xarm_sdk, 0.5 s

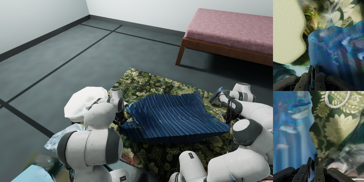R 363 -707 197, -34 -3 -94, -7 -100 5, 10. L 408 183 170, -34 1 -94, 3 -100 -2, 9. Camera -53 72 1128, 66 -4 -75, -7 -100 -1
right.set_servo_cartesian([362.8, -707.5, 197.3, 176.7, 19.8, -5.3])
right.set_gripper_position(98)
left.set_servo_cartesian([407.8, 183.1, 170.0, -178.9, 19.7, 2.3])
left.set_gripper_position(85)

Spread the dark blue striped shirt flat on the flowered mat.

right.set_servo_cartesian([384.7, -708.8, 193.3, 177.0, 19.5, -5.7])
right.set_gripper_position(0)
left.set_servo_cartesian([431.4, 180.3, 166.1, -179.1, 19.5, 2.2])
left.set_gripper_position(3)
